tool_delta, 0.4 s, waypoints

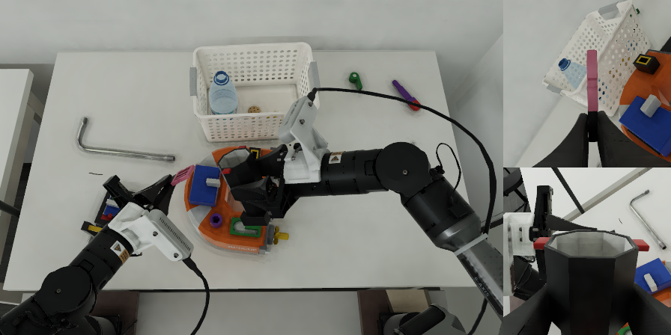R 1 557 209, -86 50 12, 37 42 83, 50. L -136 628 232, 45 31 83, 56 63 -54, 5. Camera 856, 1 92 39, 100 -1 0

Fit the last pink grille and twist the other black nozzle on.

R524486496506509500486 L545547482489514532495
